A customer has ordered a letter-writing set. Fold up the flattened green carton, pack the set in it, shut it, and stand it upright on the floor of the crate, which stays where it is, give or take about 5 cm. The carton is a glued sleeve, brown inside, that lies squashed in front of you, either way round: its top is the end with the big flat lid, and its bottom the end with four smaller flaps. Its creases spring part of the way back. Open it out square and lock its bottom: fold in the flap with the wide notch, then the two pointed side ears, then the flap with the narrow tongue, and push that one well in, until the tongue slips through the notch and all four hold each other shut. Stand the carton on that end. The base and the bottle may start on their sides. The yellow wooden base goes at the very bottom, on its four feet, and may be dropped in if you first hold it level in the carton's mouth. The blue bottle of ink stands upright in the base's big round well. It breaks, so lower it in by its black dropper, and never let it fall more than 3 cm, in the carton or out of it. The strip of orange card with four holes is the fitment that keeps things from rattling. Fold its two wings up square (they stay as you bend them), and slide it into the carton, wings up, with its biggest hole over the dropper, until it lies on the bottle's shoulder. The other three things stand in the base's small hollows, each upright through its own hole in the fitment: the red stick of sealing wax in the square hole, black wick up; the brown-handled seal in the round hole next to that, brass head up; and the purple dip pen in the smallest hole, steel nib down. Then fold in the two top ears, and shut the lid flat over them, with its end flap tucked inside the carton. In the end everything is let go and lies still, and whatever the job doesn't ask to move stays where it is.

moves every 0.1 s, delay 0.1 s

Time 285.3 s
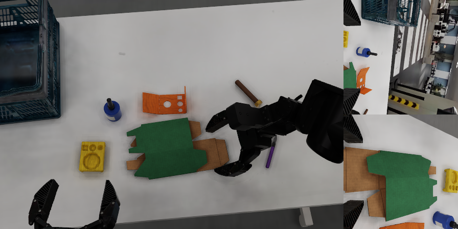C567 R525726322437576489482500598094e604627271 L461679296508526596599483496102e443633155

R500502498
R500502497
R500502498
hold
hold
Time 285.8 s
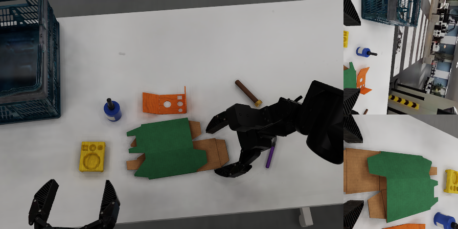C567 R525727322437577488482500598094e604627271 L461679296508526596599483496102e443633155

hold
hold
R500500499500500500468 L506501502490507508500
R500500499500500500468 L512502503480515517500
R500500500500500500473 L515496514480520520500
R501500501500500500485 L519501522480523519500
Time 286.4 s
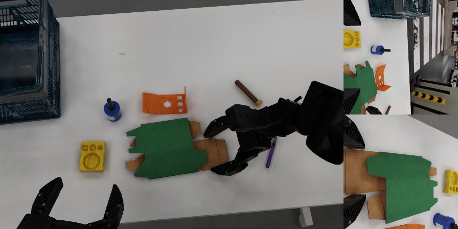C567 R525727321436576488482500598078e604627271 L464683296516547587599496484102e434635162

R501500501500500500485 L521507529480527517500e457539604
R501500500500500500485 L522510533480530516500e458528626
L519514537482532515500e459504630
L519517539484532511500
L519523537484532508500
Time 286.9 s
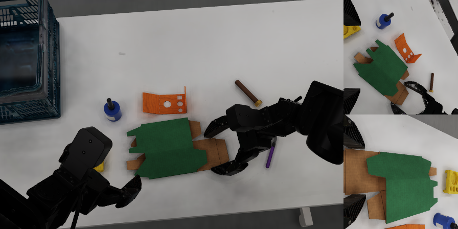C567 R525727321436576488482500598078e604627271 L477690308535579550577506436102e416644211

L518527536484533506500
L517531537486533503500
L515533537487533501500
L515537531490524500500
L514538528494514501500
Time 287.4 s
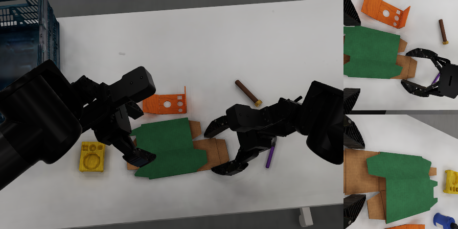C567 R525727321436576488482500598078e604627271 L491704324550587502526487404102e416626255

L506525513496506501500
L498509505
L495501503
hold
hold
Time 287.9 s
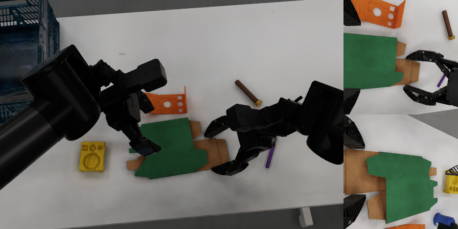C567 R525727321436576488482500598078e604627271 L494712329549587494518483403102e427625264

hold
L506513499
L512525498
L511531495
L505529497
L501522495
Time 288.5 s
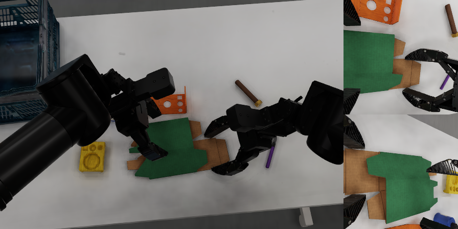C567 R525727321436576488482500598078e604627271 L498720329549587494517483403102e433628264

L500517491
L501502489504500501500
L501490489508501501500
L505485484509501501500
L507488482509501501500
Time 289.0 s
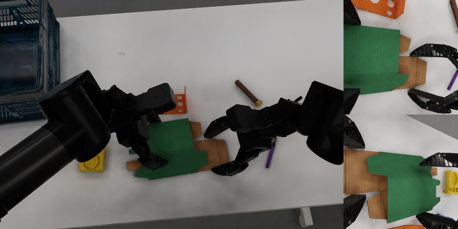C567 R525727321436576488482501598078e604627271 L498723325547588501518491402102e429631259

L507493485505501500500
L506496485502501500500
L504497486502500500500
L504498486
L503499488
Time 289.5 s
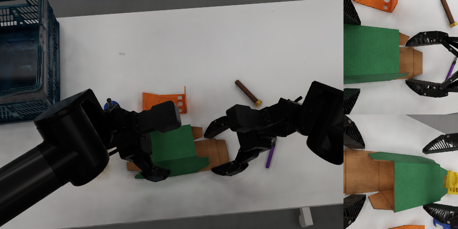C567 R525727321436576488482501598078e604627271 L499719320546588509518500402102e422632254

L499502492
L496505496
L494506498
L493507498
L494506498
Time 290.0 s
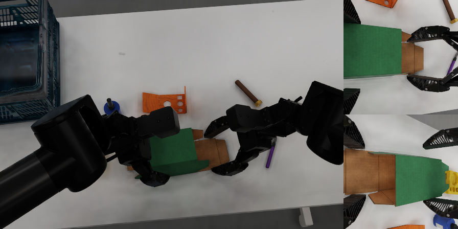C567 R525727321436576488482500598078e604627271 L499720318547588508517500402102e421632252

L496504498500500501464
L498502498500500500464
L499501497500500500469
L500502498500500500483
R499500498 L499502499500500501486
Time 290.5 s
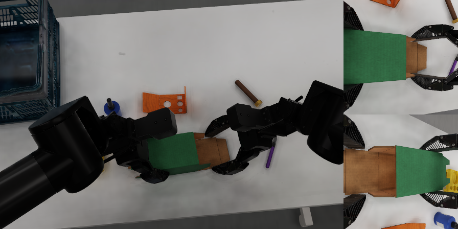C567 R526727322436576489482500598078e604627271 L498721317547588508517500401081e420632251

L499502499500500501486
L499502499500500500486
L499502499
L499502499
L499502499
L499502499
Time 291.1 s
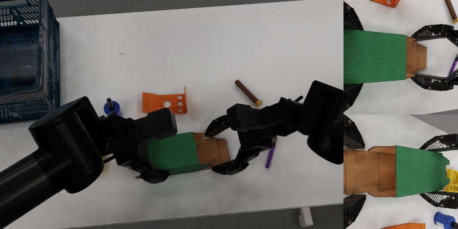C567 R526727322436576489482500598078e604627271 L498721317547588508517500401081e420633251

L499502499
L499502499
L499502499
L499502499
L499502499
L499502499
L499502499
L499502499
L499502499
L499502499
L499502499
L499502499
L499502499
L499502499
L499502499
R499500500500500500525 L499502499
R499500500500500500525 L499502499
R499500501501500500521 L498502499
R501499504501501500510 L498502499
R501499504 L498502499
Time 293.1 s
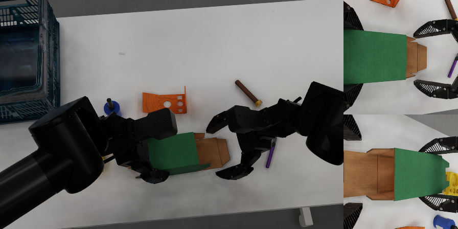C567 R525727321437576487481501598101e604627271 L498721317547588508517500401081e420633251

R501500503 L498502499
R502500503 L498502499
R501499502 L498502499
R497496501 L498502499
R492492500 L498502499
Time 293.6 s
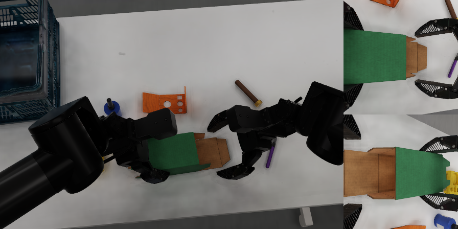C567 R525727321437576488482500598102e604627271 L498721317547588508517500401081e420633251

R477484497 L498502499
R466478495 L498502499
R457483493 L498502499
R456493493 L498502499
R464498492 L498502499
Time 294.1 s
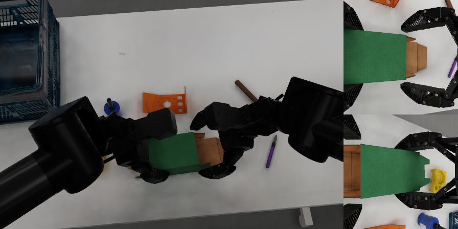C567 R512721320437577489483500599102e603626273 L498721317547588508517500401081e420633251

R475499494 L498502499
R488500497500500500464 L498502499
R495500498500500500464 L498502499
R499500499500500500468 L498502499
R499500499500500500482 L498502499
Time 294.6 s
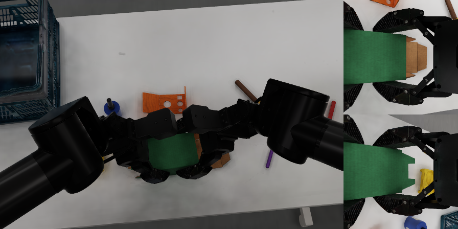C567 R504721318437576489483500599083e598628274 L498721317547588508517500401081e420633251

R499500499500500500486 L499502499
R499500499500500500486 L499502499
R499500499500500500486 L499502499
L499502499
L499502499
L499502499
L499502499
L499502499500500501522
L499502499500500501522
L500500499500500500518
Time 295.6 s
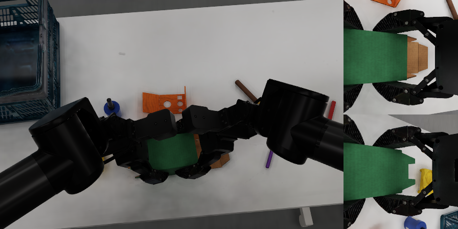C567 R503721318437576489483500599081e598628274 L497722317546588508517501401088e420633251

L501497502500500499508
L501498502
L500498501
hold
hold
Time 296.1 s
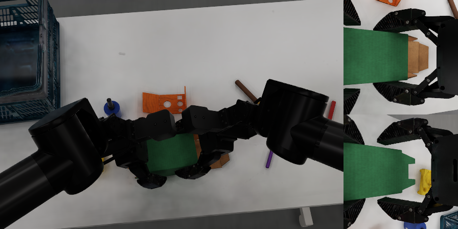C567 R503721318437577489483500599081e598628274 L497722317546588508517500401102e419632251

L490490500501500498500
L480481498501500496500
R500499500 L467465497502500491500
R500498500 L462452494503501486500
R502482501499502509490 L457445497505501483500
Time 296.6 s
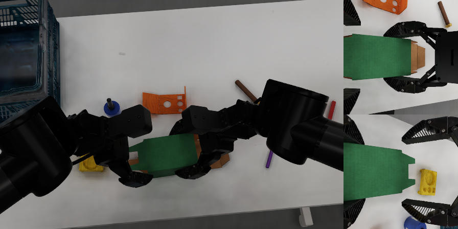C567 R503721318437577489483500599081e599628274 L488711316555583509516500401102e409628245

R504466502499504517490 L462443497505502481500
R507466504498505519490 L468441498504503477500
R500468501497505520490e513510480 L471439501504503474500
R496472501496504519490e505513483 L487463503503502478478
R496474502496503519490 L505487504502502482478
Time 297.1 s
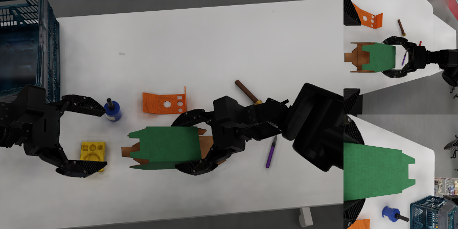C567 R502705317416553491488499599081e606629268 L472680315584553510511501401101e394619231

R497485503498502511490 L511499500500502490482
R500497501 L501502501499499498492
hold
R500499502
R501500502
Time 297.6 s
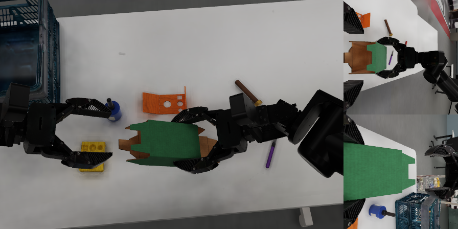C567 R501700318410542491490500600081e605632265 L474678316590542509510500400080e397622232

hold
hold
hold
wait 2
L514496502500500500466
L528491504500501500466
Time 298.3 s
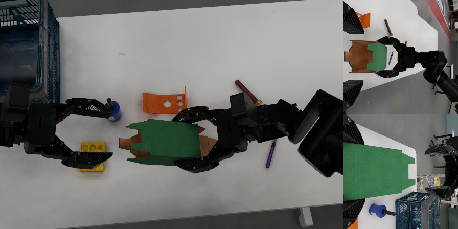C567 R501700318409542491491500600081e605632265 L475678316590543509510499401077e397623232

L523490502501502500473
L519495501500501500466
L520499502500500501474
L517506501500501500482
L506515500500501500494
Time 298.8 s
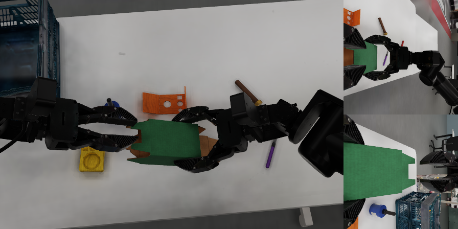C567 R501700318409542491491500600081e605632265 L485676317590543509510499400028e399624234

L500522499
L502522498
L505520499
L506519499
L503517498
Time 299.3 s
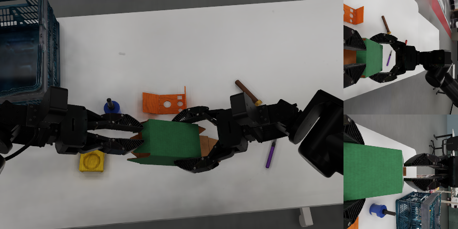C567 R502700318409542492491500600081e605632265 L487684317590543508509500400023e403628235

L499516498
L490508498
L485500497
L477494498
L474492498
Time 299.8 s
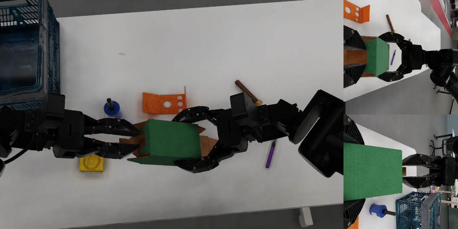C567 R502700318409542492491500600081e605632265 L484688316590543508509499400023e404629235

L484497499500500500522
L497503500500500500522
L505505499500501499537
L507506499500501500527
L507507499500500500538
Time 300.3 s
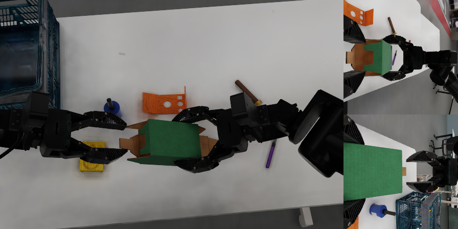C567 R502700318409542492491500600081e605632265 L479687316590543508509500400054e403628234

L507507500500500500527
L510508500500500500529
L513509501500500500518
L513508500
L512508500499500500496
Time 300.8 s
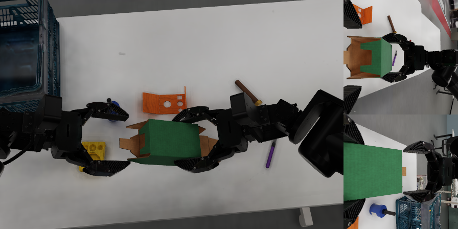C567 R502700318409542492491500600081e605632265 L484690317590543508509500400097e405630235

L503503500500500500478
L496499498500501500479
L494499499500500500485
L496499500500500500481
L497499500500500500485
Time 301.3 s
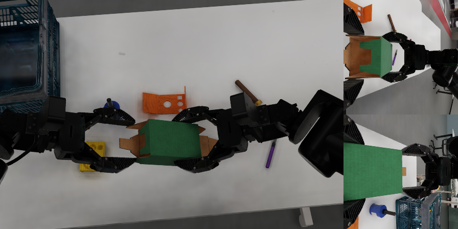C567 R502700318409542492491500600081e605632265 L485691317590543508509500400075e406631235

L499500500500500500478
L500500500500500500484
L503501500500500500482
L505502500500500500488
L507503500500501500488
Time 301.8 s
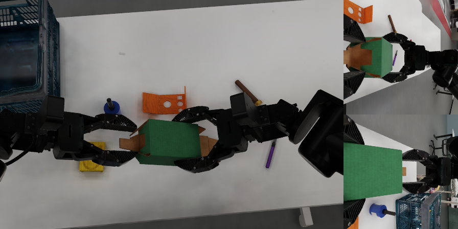C567 R502700318409542492491500600081e605632265 L484691317590543508509500400048e406631235

L508504500500501500493
L506503499
L503501499
L502501499
L502501499
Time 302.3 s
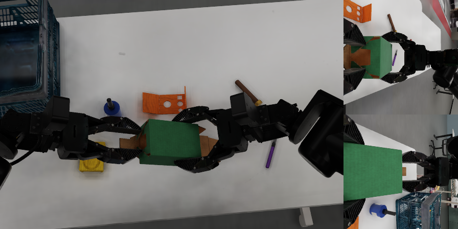C567 R502700318409542492491500600081e605632265 L486692317590543508509500400039e406632236

L502501499
L502501499
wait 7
L486493499
L473487497
L474489500
L477494500500499500495
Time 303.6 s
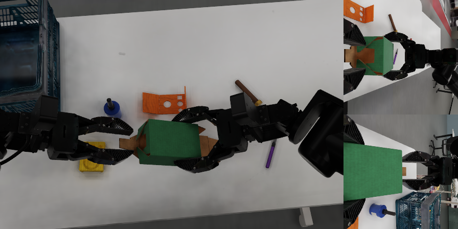C567 R502700318409542492491500600081e605632265 L480690316590543507508499400039e404630235

L475496498500500500495
L472510500500499501473
L478521500500499500475
L490524499499499500471
L497520501500498500483
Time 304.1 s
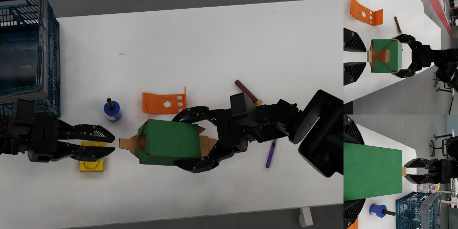C567 R502700318409542492491500600081e605632265 L471694315590543507508500400012e404630234

L509511502500499500493
L517508502
L518497503
L515489502
L513488503
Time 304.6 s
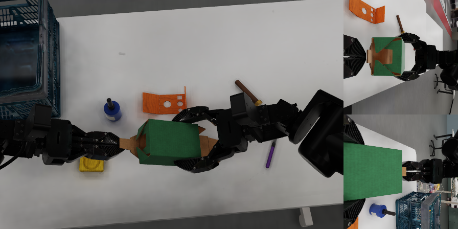C567 R502700318409542492491500600081e605632265 L477697316590543508509499400000e408633235

L515489503
L516491502
L515492502
L512490502
L510488502
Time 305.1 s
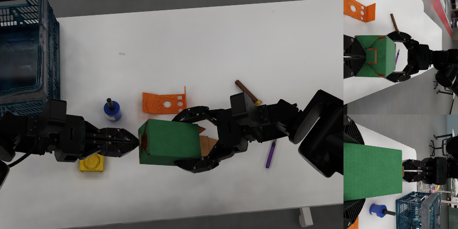C567 R502700318409542492491500600081e605632265 L485693316590543508509499400000e407633235

L508492502
L507498503
L507502502
L507502502
R498499499 L507502501
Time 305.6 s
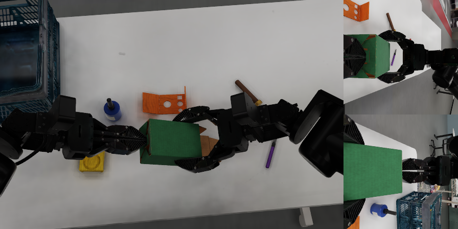C567 R502700318410542492491500600081e605632265 L489692317590543508509500400000e407633236

R497498499 L508502501
R497497499 L509502500
R497498499 L508502500
L503501500
hold
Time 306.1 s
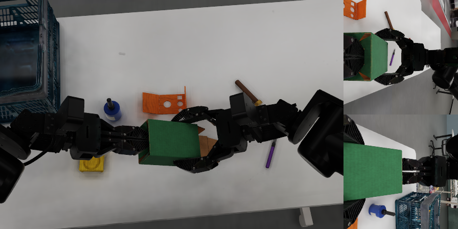C567 R501700318409541491491500600081e605632265 L492693317590543508509500400000e409634237

R502501501
hold
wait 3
L487494499500500500514
L475487498500500500510
L468483499501500500518
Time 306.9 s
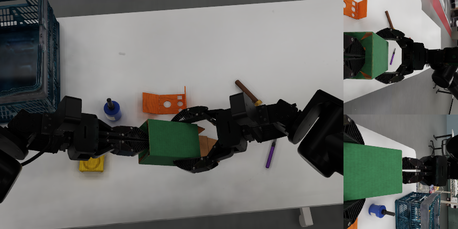C567 R501700318409541491491500600081e605632265 L489692316590543507509499400005e408633236

L470482499501500500512
L470482498500500500518
L470482499501500500513
L482489500501499500508
L494496501
